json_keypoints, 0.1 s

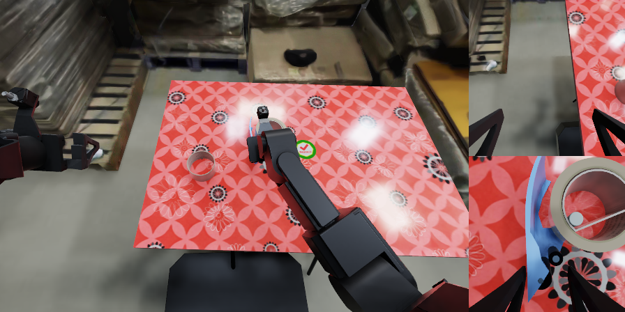R 531 -69 51, 42 6 -91, 14 -99 0, 45. L 463 364 201, 65 -5 -76, -8 -100 0, 99. Base. Camera 214 27 585, 49 -3 -87, -2 -100 2
{"right": {"points": [480.6, -75.5, 159.7, 526.6, -36.4, 50.9, 535.7, -101.1, 51.2]}, "left": {"points": [385.2, 369.2, 292.4, 458.5, 304.1, 201.0, 467.5, 423.1, 201.4]}, "base": [0.0, 0.0, 0.000]}

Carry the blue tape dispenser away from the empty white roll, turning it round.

{"right": {"points": [479.5, -74.2, 157.7, 525.0, -34.9, 48.8, 534.4, -100.0, 49.0]}, "left": {"points": [385.0, 369.0, 292.3, 458.6, 303.8, 201.0, 467.4, 423.4, 201.4]}}
